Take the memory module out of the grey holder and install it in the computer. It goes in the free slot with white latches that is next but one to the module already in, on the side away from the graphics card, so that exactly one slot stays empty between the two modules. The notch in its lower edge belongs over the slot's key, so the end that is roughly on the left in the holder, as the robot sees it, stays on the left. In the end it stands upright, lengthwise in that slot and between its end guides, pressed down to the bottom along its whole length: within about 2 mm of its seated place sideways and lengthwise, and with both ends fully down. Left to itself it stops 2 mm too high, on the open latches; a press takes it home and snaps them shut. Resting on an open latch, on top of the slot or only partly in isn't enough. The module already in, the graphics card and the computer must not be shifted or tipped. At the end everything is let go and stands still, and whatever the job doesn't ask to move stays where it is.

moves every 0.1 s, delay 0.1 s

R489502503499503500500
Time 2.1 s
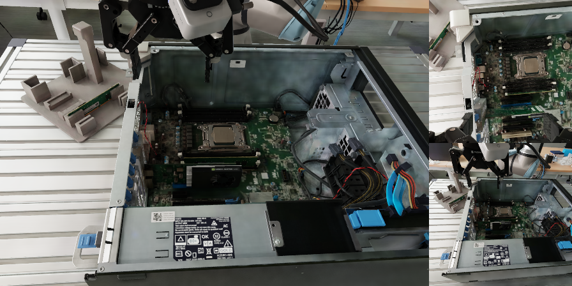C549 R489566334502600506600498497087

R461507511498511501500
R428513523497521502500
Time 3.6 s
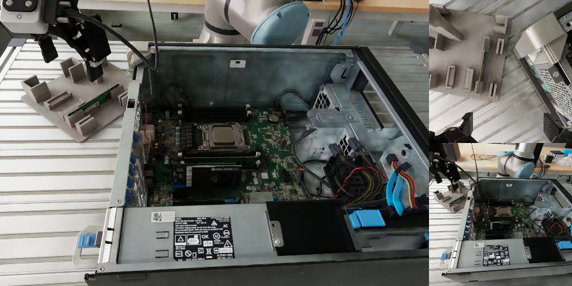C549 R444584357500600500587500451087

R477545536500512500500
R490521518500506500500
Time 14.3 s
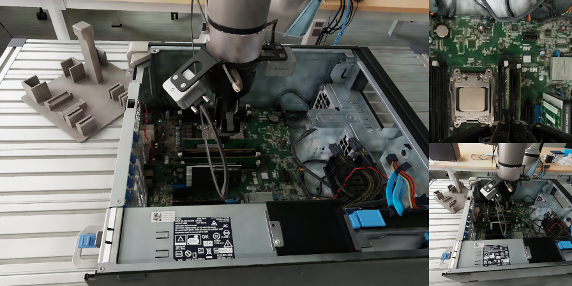C549 R509603341500600497507497400001

R500502499
R501502499
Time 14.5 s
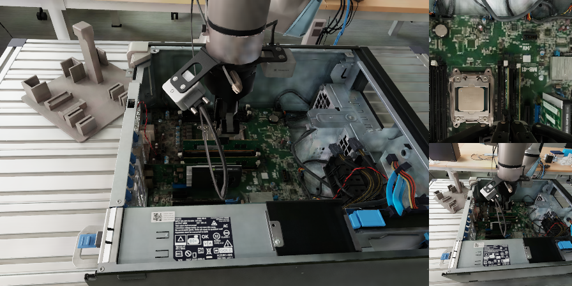C549 R509603341500600497507497400001

R501502499
R500502499
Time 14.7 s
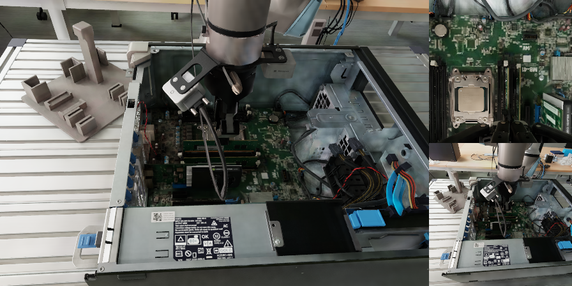C549 R509603341500600497507497400001

R500502500
R500502500
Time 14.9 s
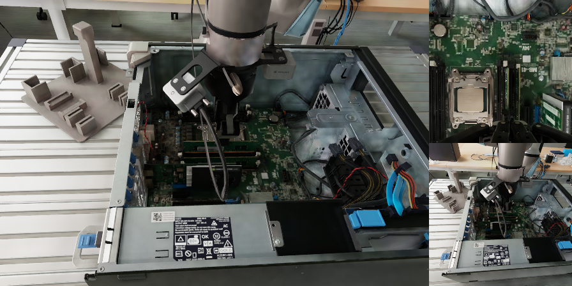C549 R509604341500600497507497400001

hold
hold
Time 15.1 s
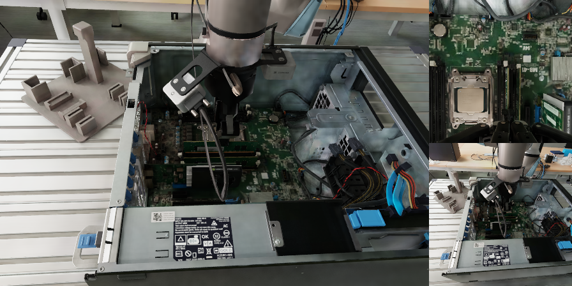C549 R509604341500600497507497400001

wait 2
R500501500
R501501501
hold
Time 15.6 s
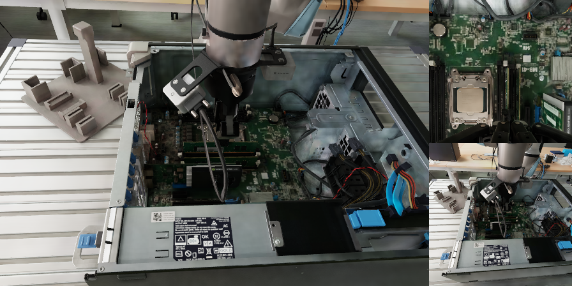C549 R509604341500600497507497400001

hold
R500500500
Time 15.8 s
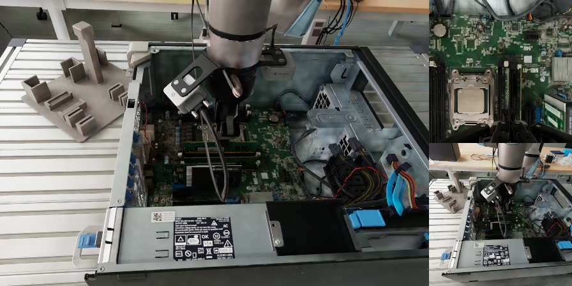C549 R509605341500600497507497400001

hold
R500501500
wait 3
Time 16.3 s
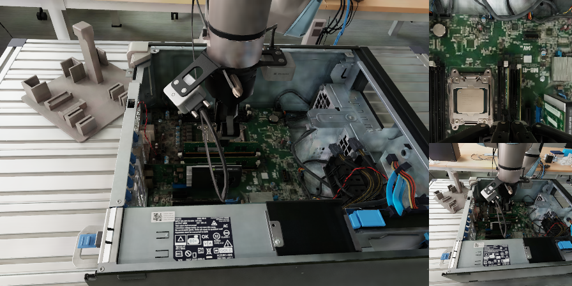C549 R509605341500600497507497400001

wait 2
R500501500
R500502500
R500502499
R500502500
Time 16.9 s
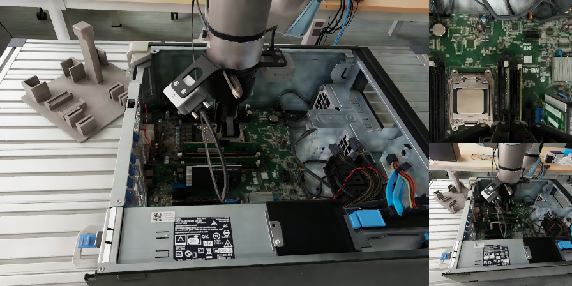C549 R509605341500600497507497400001

R500502500
R500502500
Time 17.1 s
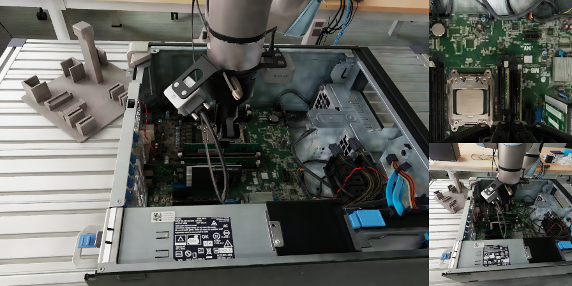C549 R509605341500600497507497400001

R500502499
R500502500
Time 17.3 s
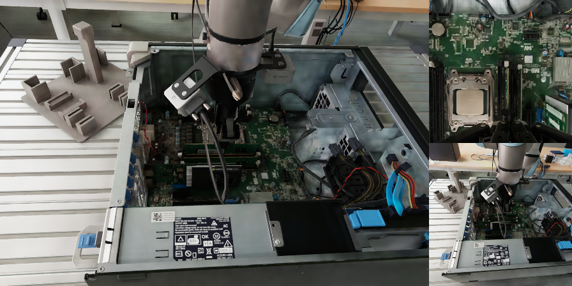C549 R509606341500600497507497400001

R500502500
R499502500
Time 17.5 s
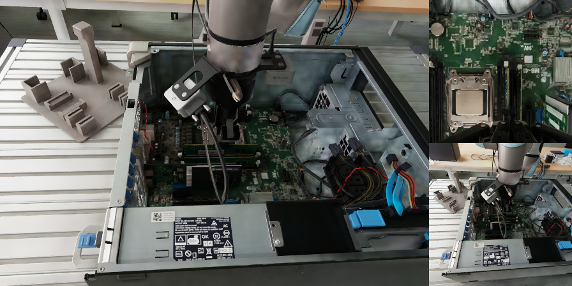C549 R509606341500600497507497400001

hold
R499502500
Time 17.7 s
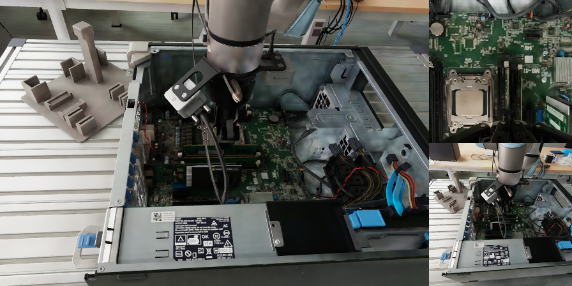C549 R509607341500600497507497400001

hold
hold
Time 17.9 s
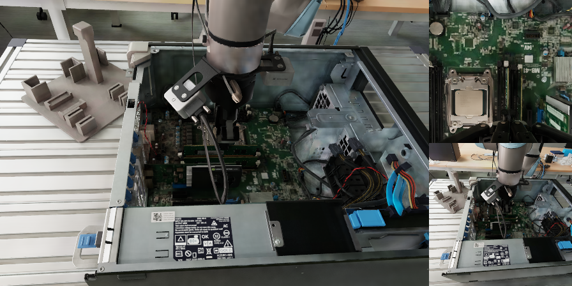C549 R509607341500600497507497400001

hold
hold
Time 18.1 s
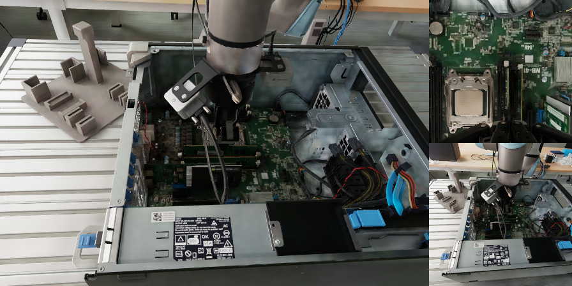C549 R509607341500600497507497400001

R500499500
R500498499
R500498499
R499497498
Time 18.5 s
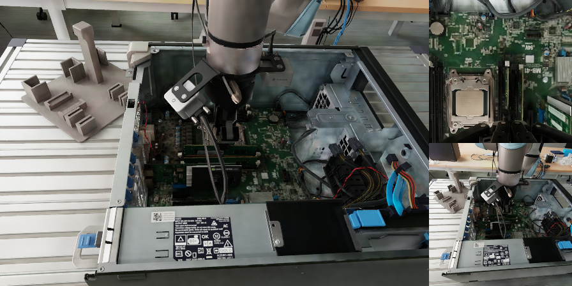C549 R509607341500600497507497400001

R500496499
R500495499
